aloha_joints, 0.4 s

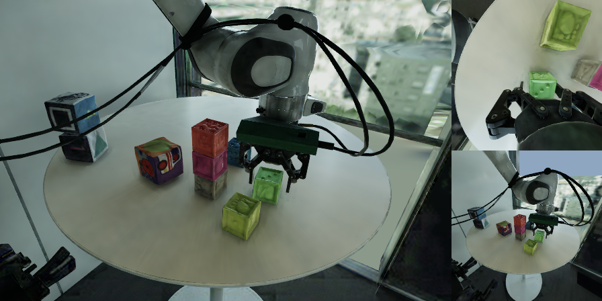R joints -11 35 -10 -104 9 138 -40, 610 -222 27, 0 0 -100, -26 96 0, 77. Camera 146 -404 386, 73 47 -49, 56 -83 4
[-0.188, 0.606, -0.178, -1.823, 0.153, 2.413, -0.690, 0.88]

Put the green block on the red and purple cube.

[-0.188, 0.595, -0.177, -1.835, 0.152, 2.414, -0.689, 0.89]
